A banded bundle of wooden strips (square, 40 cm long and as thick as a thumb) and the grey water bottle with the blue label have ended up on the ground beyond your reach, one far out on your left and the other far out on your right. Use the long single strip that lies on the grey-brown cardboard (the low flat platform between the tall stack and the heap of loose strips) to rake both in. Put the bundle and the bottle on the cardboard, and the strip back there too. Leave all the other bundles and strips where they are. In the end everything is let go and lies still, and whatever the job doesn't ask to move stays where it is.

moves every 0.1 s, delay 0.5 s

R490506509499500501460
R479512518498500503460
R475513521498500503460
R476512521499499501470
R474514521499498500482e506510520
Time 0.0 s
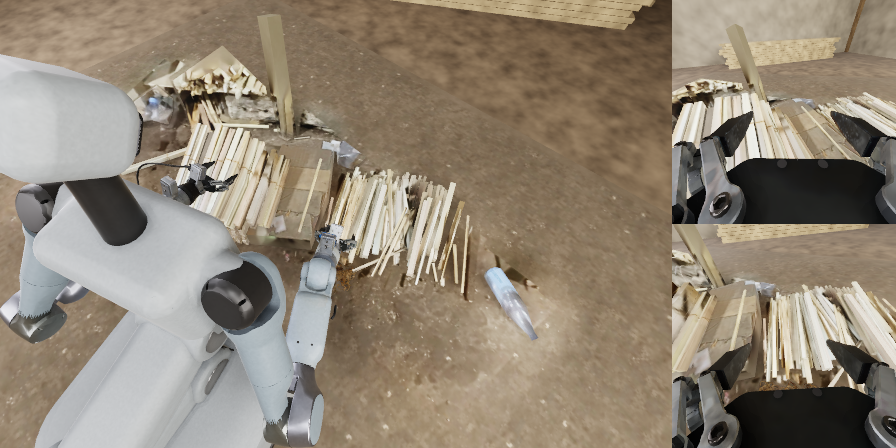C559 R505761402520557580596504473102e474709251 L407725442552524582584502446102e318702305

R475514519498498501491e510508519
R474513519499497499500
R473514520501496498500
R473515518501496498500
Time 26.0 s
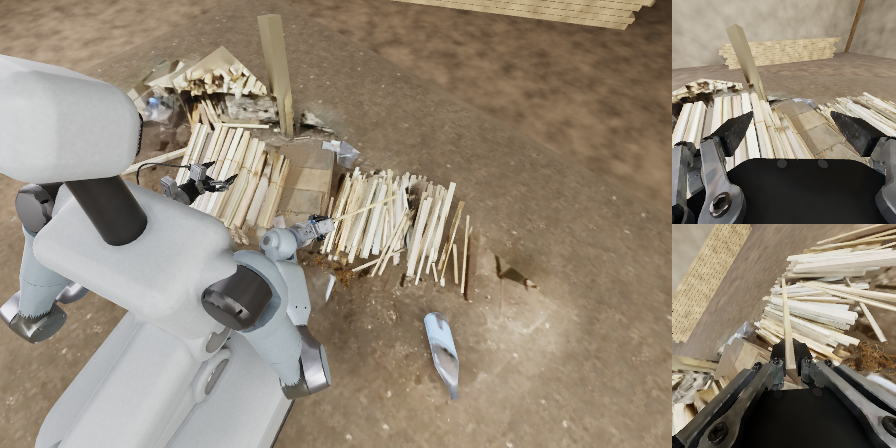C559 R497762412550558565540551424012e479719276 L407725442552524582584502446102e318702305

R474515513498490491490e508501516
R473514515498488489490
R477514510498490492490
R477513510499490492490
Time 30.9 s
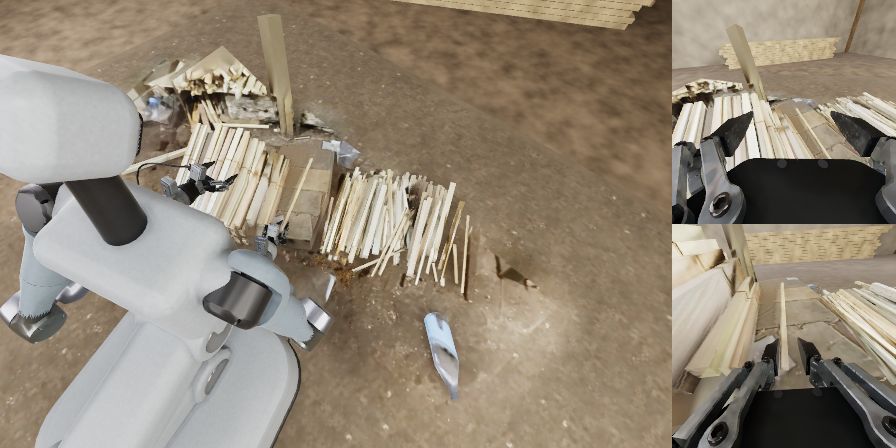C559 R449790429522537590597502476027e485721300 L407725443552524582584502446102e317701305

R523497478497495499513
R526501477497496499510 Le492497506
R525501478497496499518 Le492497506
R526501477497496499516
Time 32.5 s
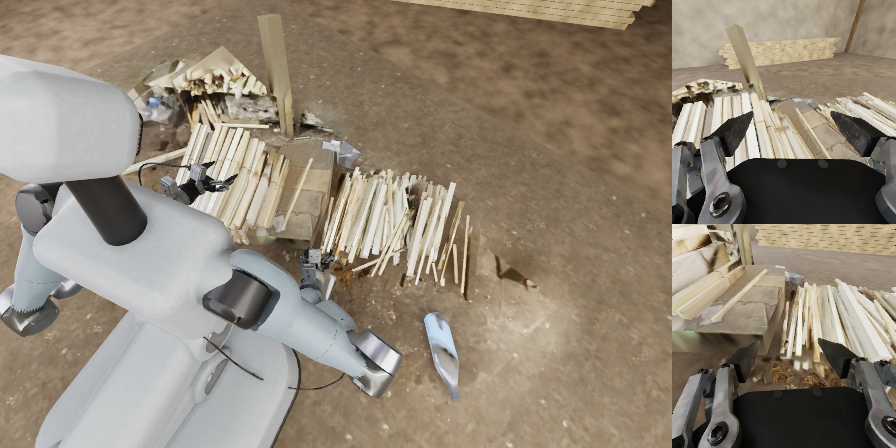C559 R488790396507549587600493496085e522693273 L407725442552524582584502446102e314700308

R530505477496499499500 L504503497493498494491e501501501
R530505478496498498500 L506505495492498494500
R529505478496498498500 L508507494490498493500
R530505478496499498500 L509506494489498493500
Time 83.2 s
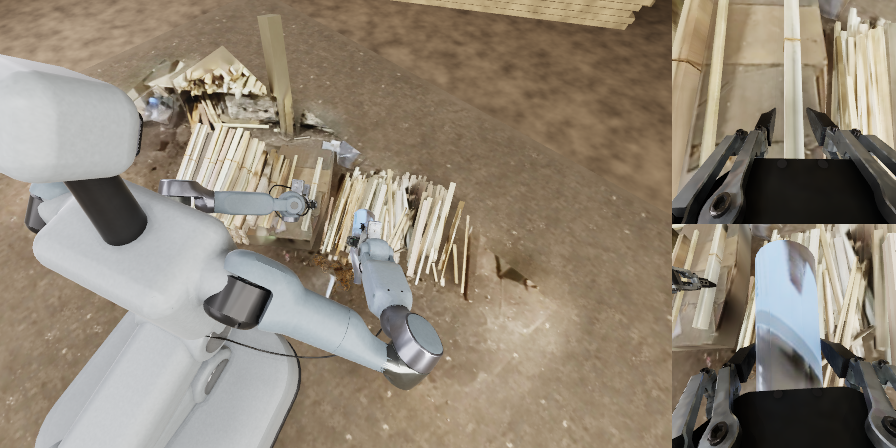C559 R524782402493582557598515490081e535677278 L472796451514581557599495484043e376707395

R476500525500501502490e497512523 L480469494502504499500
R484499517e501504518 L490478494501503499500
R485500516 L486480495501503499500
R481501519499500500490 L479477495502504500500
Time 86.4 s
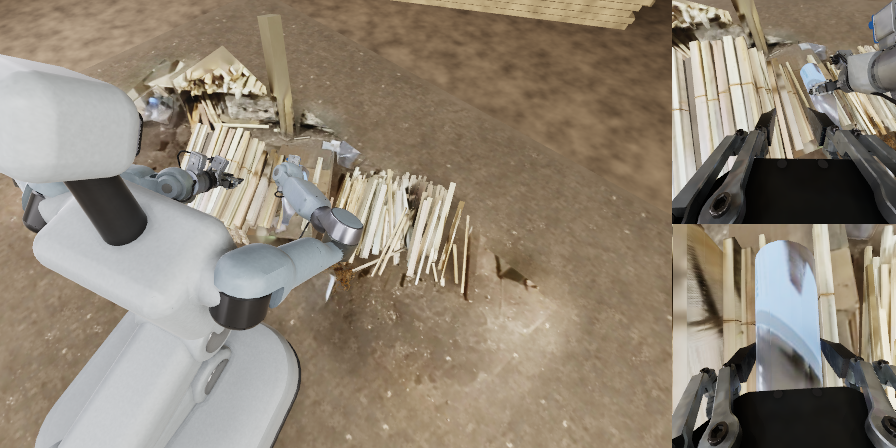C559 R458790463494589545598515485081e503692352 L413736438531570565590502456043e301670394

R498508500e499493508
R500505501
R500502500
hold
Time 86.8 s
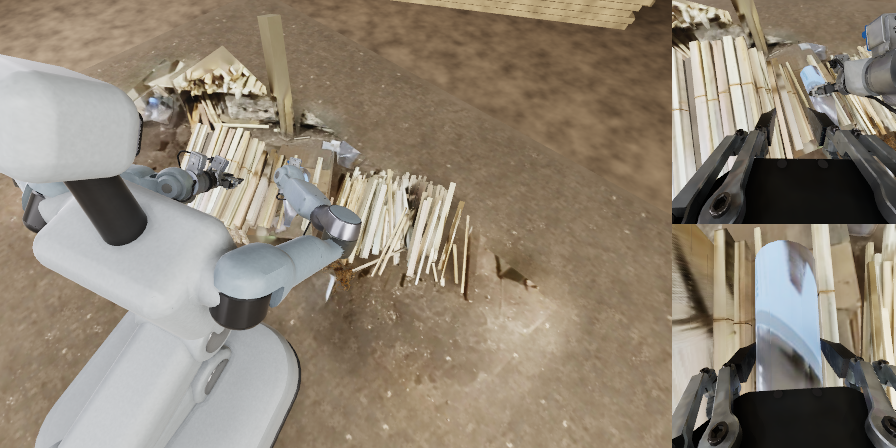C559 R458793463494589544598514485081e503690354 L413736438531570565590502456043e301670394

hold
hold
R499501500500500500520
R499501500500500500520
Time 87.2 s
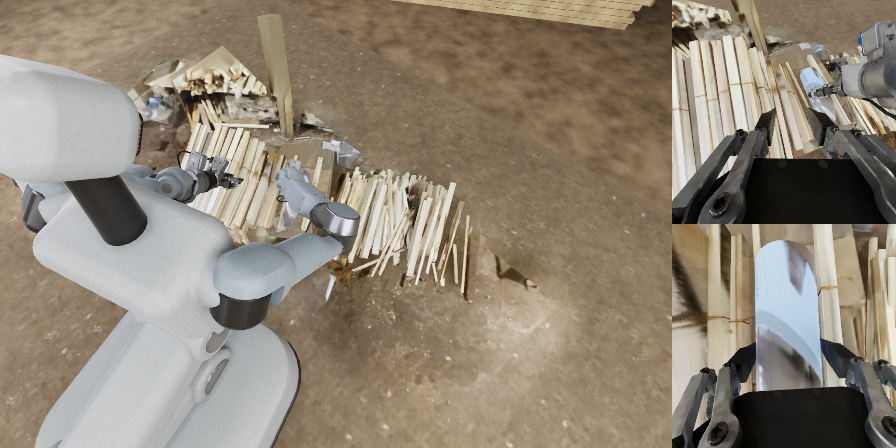C559 R458794463494589545598514485081e502689355 L413736438531570565590502456043e301670394

R499501500500500500518
R499500500500500500506
hold
hold
hold
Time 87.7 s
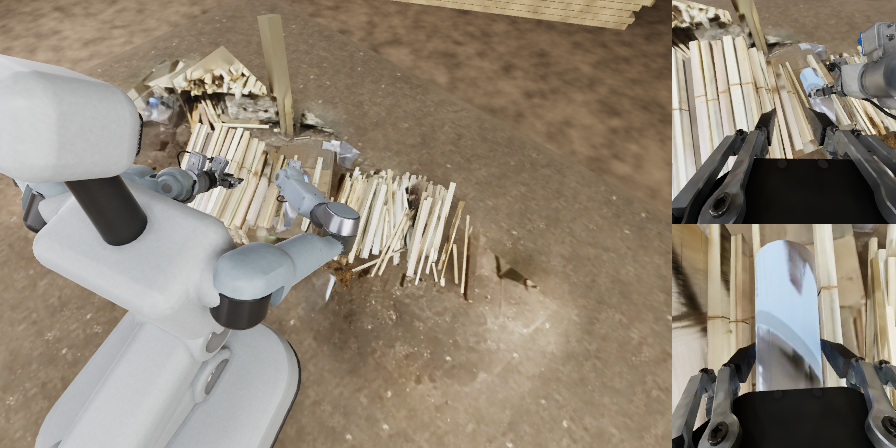C559 R458795463494589545598514485097e502689355 L413736438531570565590502456043e301670394

R500493498
R500487496
R501475493
R501466491502500500500
R500456489505500499500
R497450487507500500500e529486484
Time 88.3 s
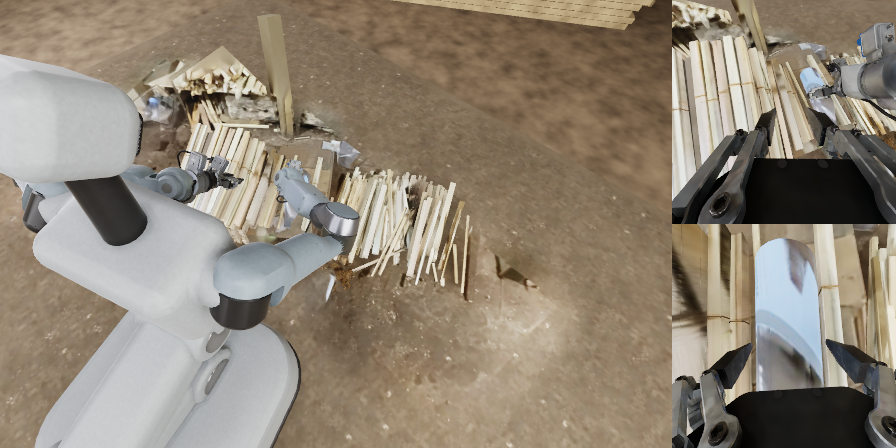C559 R457793463494589544598514485100e504689354 L413736438531570565590502456043e301670394

R496448486509500500500e528487481
R498449486510500499500
R496470490506499500500
R496488496
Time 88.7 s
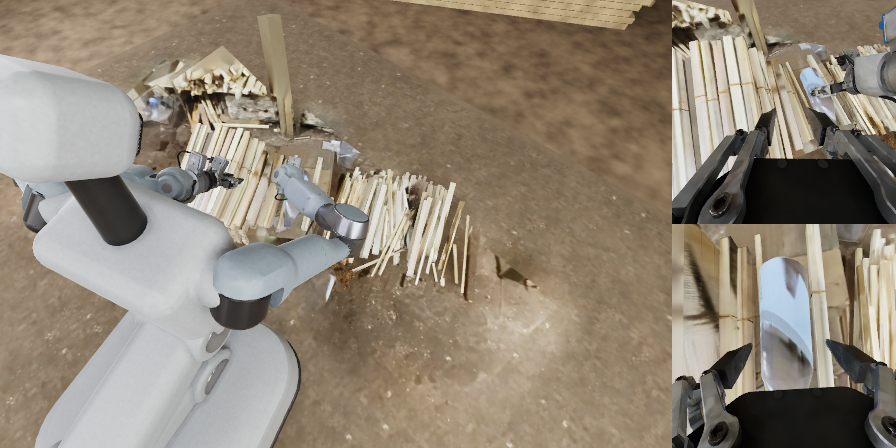C559 R459783459496588547598513484100e510686351 L413736438531570565590502456043e301670394

R500497500
R501498501
R501498501
hold
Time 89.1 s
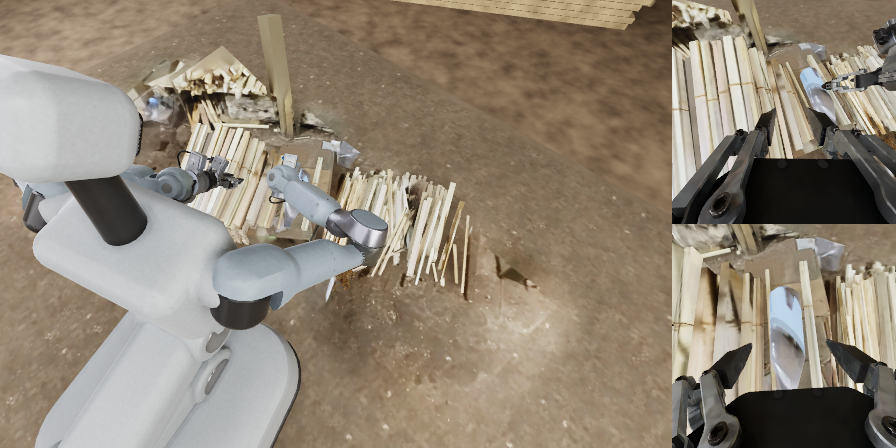C559 R458765454497583556598514485100e519683345 L413736438531570565590502456043e301670394

hold
hold
hold
hold
hold
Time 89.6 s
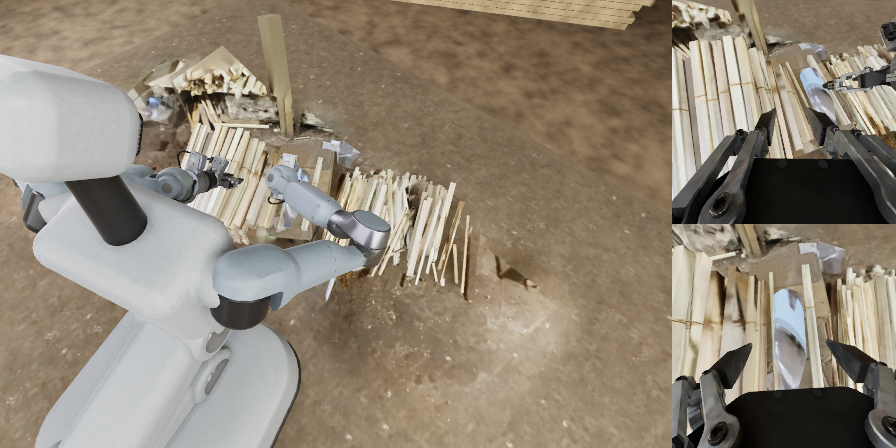C559 R458765454496583556598514485100e520683344 L413736438531570565590502456043e301670394

hold
hold
hold
hold
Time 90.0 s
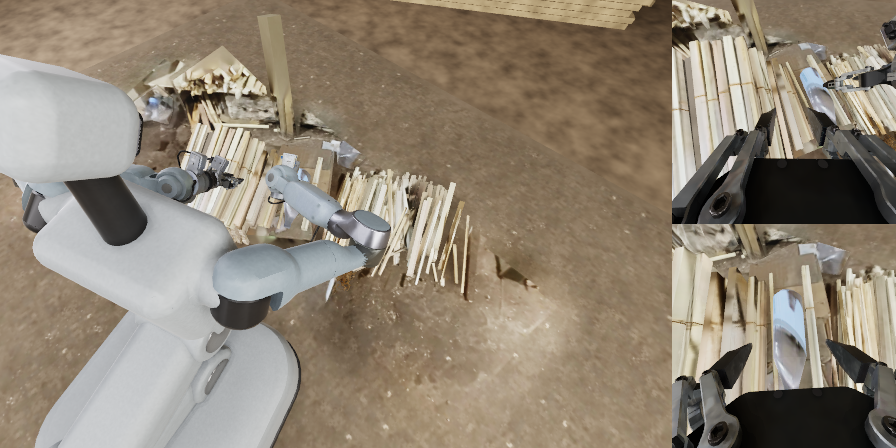C559 R458764454496582556598514485100e520682344 L413736438531570565590502456043e301670394

hold
hold
hold
hold
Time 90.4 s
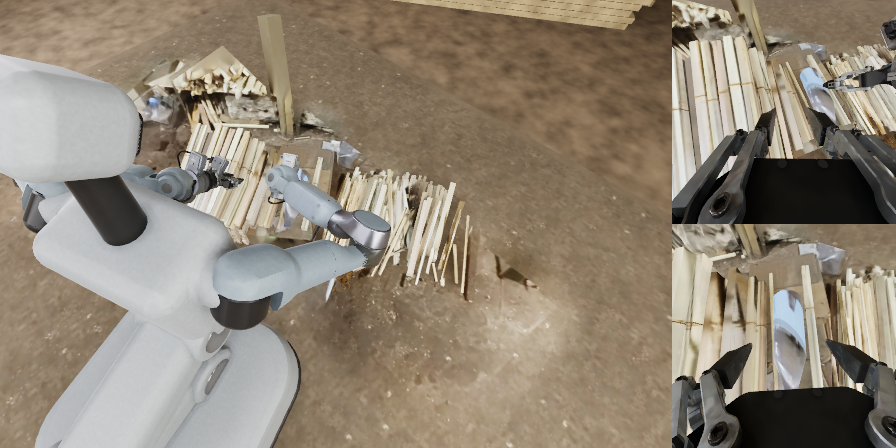C559 R458764454496582556598514485100e520682344 L413736438531570565590502456043e301670394

hold
hold
hold
hold
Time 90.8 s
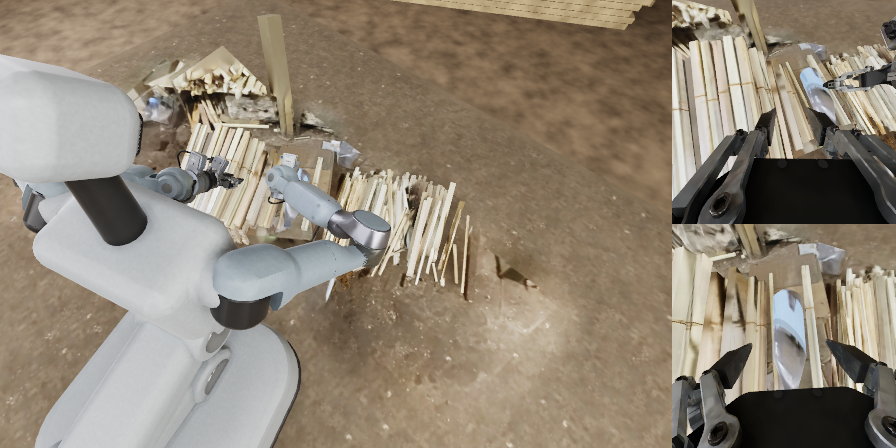C559 R458764454496582556598514485100e520682344 L413736438531570565590502456043e301670394

done
